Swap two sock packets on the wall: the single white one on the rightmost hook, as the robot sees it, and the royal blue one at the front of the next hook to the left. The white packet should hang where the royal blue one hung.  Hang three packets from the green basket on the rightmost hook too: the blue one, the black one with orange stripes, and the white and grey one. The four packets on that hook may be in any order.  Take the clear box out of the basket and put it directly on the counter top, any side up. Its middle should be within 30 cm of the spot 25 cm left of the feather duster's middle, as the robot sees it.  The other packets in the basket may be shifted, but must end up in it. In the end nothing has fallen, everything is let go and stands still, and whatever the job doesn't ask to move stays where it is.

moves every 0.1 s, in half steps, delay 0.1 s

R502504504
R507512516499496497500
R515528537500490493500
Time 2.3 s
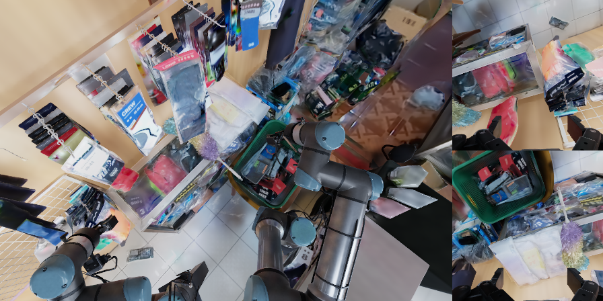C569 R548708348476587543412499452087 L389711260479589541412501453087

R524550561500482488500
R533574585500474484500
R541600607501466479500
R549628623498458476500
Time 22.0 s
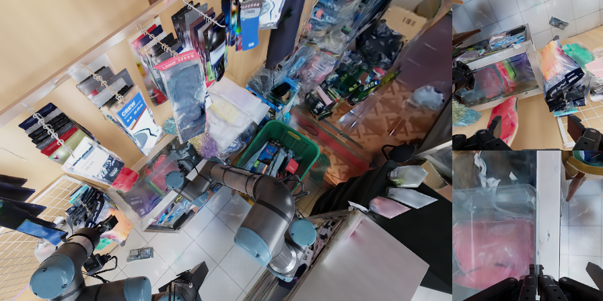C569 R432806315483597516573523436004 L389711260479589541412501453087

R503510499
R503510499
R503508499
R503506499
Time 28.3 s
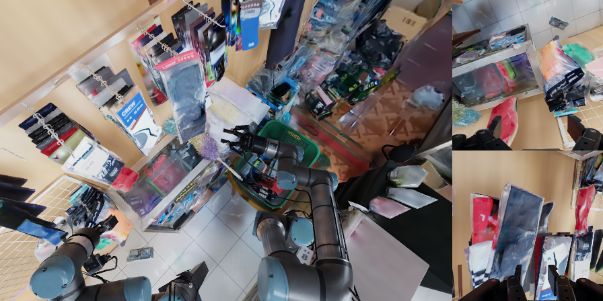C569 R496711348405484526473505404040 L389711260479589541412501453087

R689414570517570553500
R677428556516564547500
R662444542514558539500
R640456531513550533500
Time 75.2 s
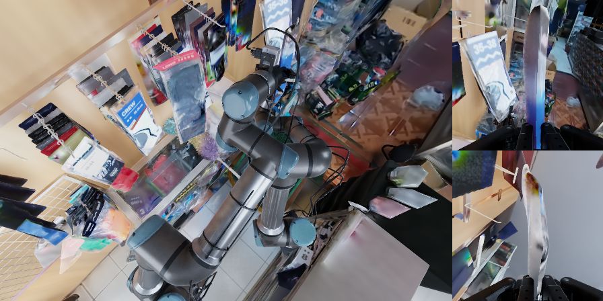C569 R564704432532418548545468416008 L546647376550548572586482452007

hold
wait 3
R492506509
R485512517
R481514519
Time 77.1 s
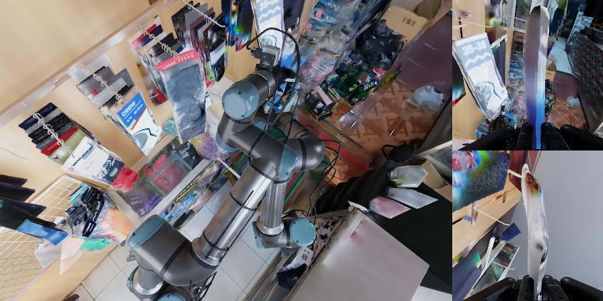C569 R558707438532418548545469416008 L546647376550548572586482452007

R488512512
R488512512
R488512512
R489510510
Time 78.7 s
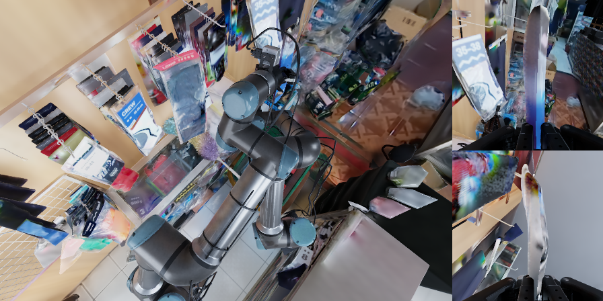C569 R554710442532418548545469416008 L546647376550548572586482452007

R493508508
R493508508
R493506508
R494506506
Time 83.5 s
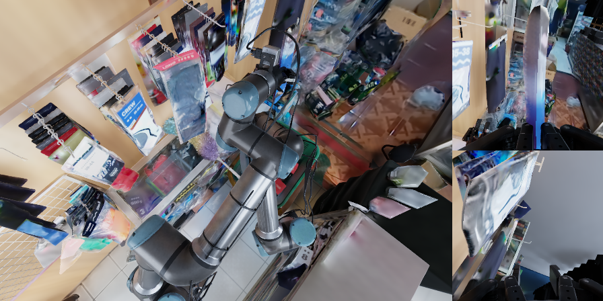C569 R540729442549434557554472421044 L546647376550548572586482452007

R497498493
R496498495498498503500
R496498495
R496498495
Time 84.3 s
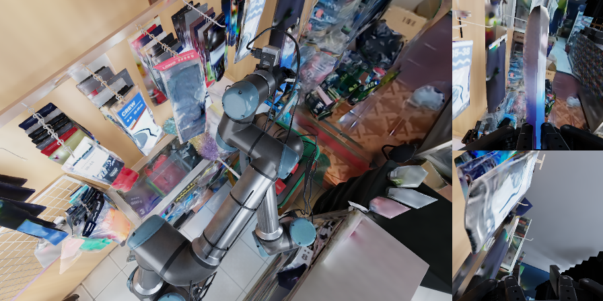C569 R540731441550436559555471422044 L546647376550548572586482452007

R497492498
R498492499
R498492499
R498494499
R498494499
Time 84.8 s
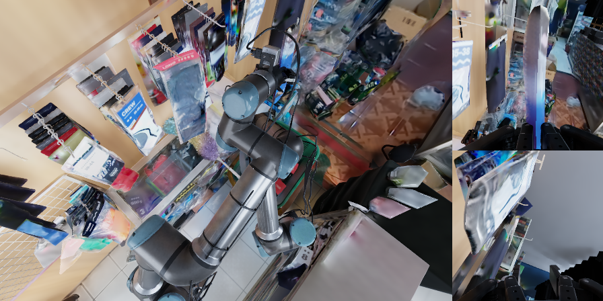C569 R540730440550436559555471422044 L546647376550548572586482452007

hold
hold
hold
hold
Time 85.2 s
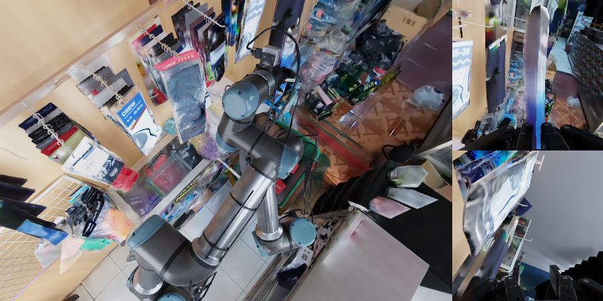C569 R539730440550436559555471422044 L546647376550548572586482452007

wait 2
R504492493502498501500
R511466470508492498500
R522426436518484497500
R534384390529474494500
R542348343538466491500
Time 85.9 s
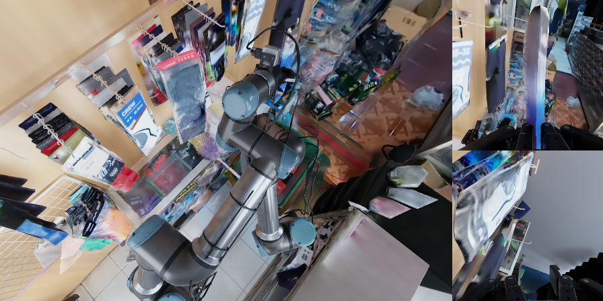C569 R540725437548434558557473422044 L546647376550548572586482452007

R543328294546456486500
R534364329538464488500
R527366297540460484500
R519376273539458482500
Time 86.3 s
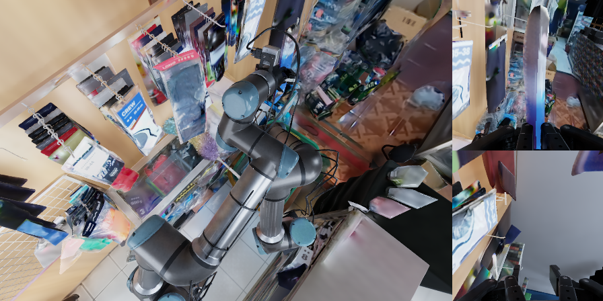C569 R545708420537424553567483428044 L546647376550548572586482452007

R513406313531466484500
R504412289530464481500
R496426280530462478500
R489438271528462477500
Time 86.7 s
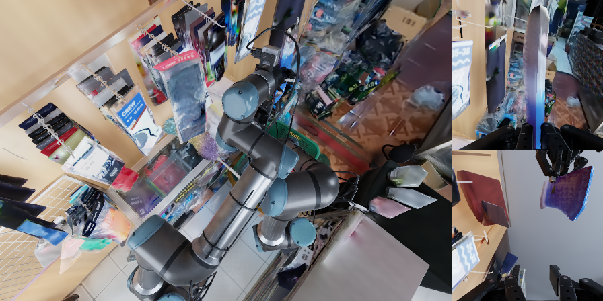C569 R547693393522413544577488438044 L546647376550548572586482452007

R484454287525464478500
R484472329518472483500
R488486385512482488500
R492494432507490492500
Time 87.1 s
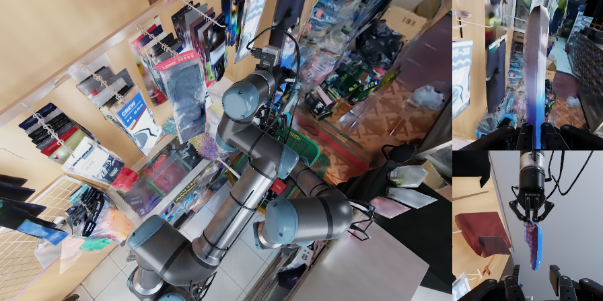C569 R545686367508407537585487448044 L546647376550548572586482452007

R496498465502494497500
R498500485
R500502493
hold
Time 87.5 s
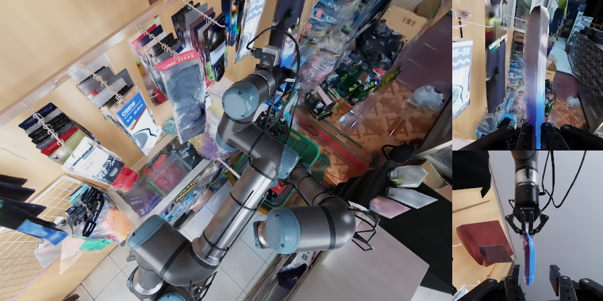C569 R544686361505407535586486451044 L546647376550548572586482452007

hold
hold
hold
hold
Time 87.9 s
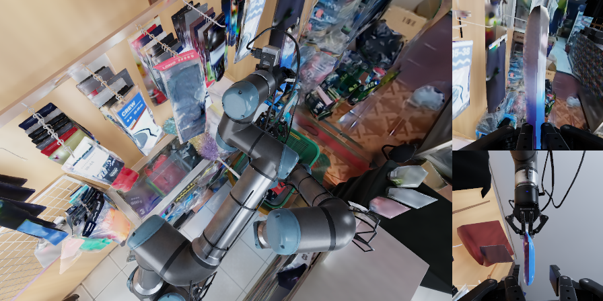C569 R544686361505407536586486452044 L546647376550548572586482452007

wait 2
R500480512
R499434532
R500386547
R500372547
R500396535
R499428521
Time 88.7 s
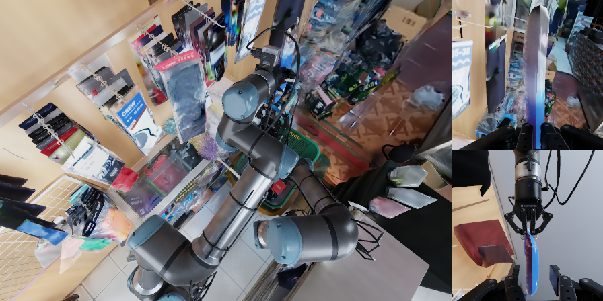C569 R544676366505407536586486451044 L546647376550548572586482452007

R499458509
R500478504
R499488502
R500494500
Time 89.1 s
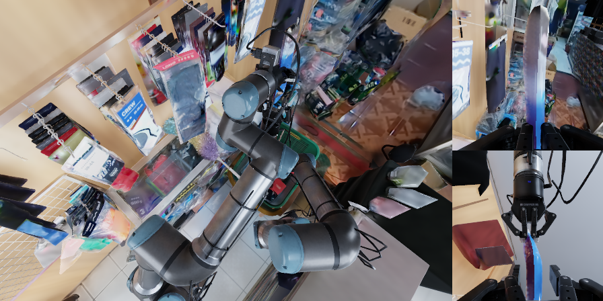C569 R544670368505407536586486451044 L546647376550548572586482452007

hold
hold
hold
hold
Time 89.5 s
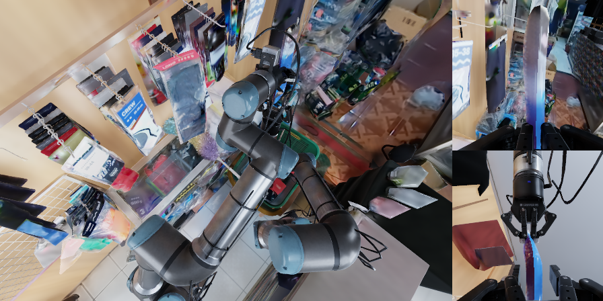C569 R544669368505407536586486451044 L546647376550548572586482452007

R500502500500500500460
R500502500500500500460
R500502500500500500460
hold
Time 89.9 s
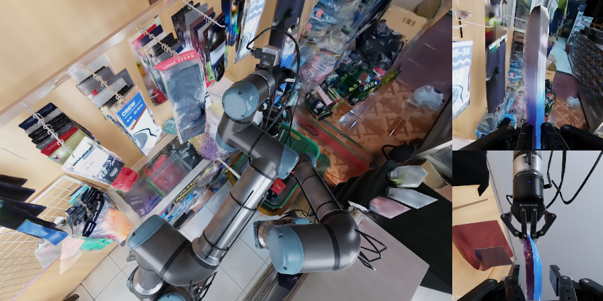C569 R544669368505407536586486451038 L546647376550548572586482452007

R500502500500500500468
R500502500500500500483
R500502500500500500491
R500502500500500500492
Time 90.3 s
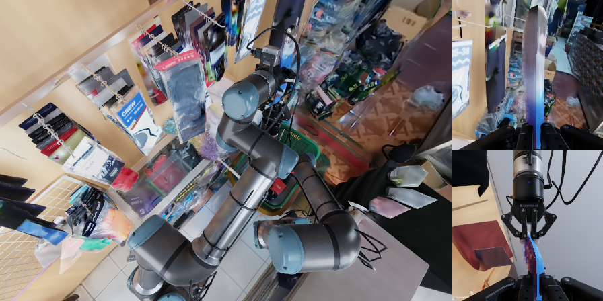C569 R544669367505407535586486451008 L546647376550548572586482452007

R500502500500500500492
hold
R502500501 L500498500500500500540
R502500501 L500498500500500500540
L500498500500500500540
L498498499500500500540
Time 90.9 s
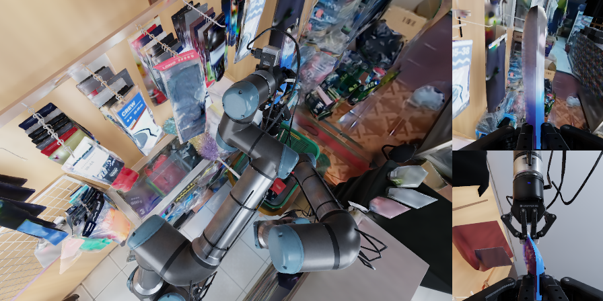C569 R544669367505407535586486451008 L546647376550548572586482452014

L500500500500500500530
L500502500500500500516
hold
hold
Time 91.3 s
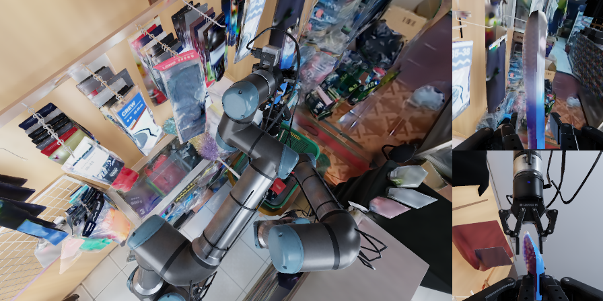C569 R544669368505407535586486451008 L546647376550548572586482452048

hold
L489488484
L468466453
L457454436
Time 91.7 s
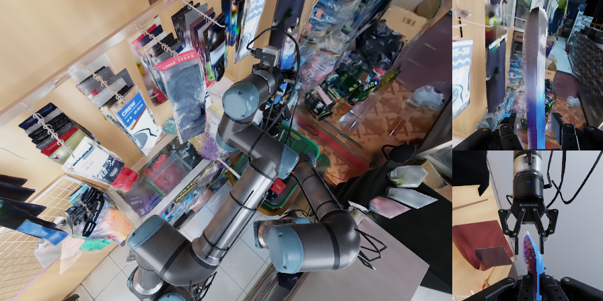C569 R544669368505407536586486451008 L545647375550549572586482452051

L460458443
L471470459
L485484475
L492490486
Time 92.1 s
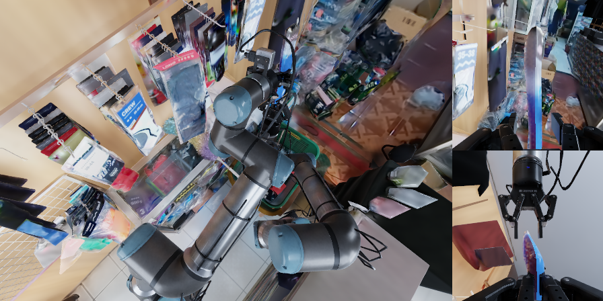C569 R544669368505407535586486451008 L541643369550548572586482452051

L496494491
L499496495
L499498497
hold
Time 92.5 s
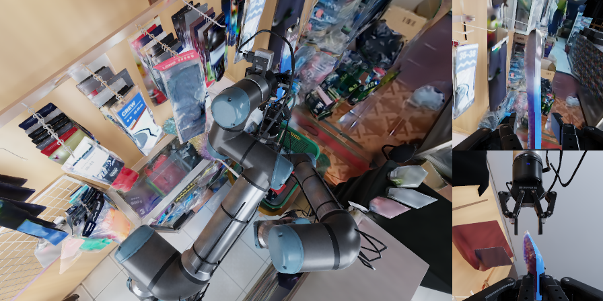C569 R544669368505407535586486451008 L540642368550548572586482452051

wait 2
R498498508
R498492529502504497492
R500482566504506493492
R505474608505510489492
R511468652508514484492
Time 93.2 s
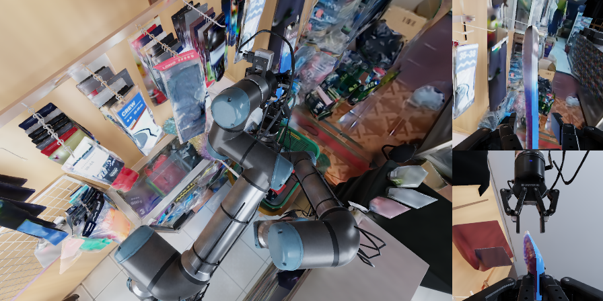C569 R544668371504406534586486450008 L540642368550548572586482452051

R519468692508518479492
R531474727508522475492
R543484753510524471492
R539494702507520476492
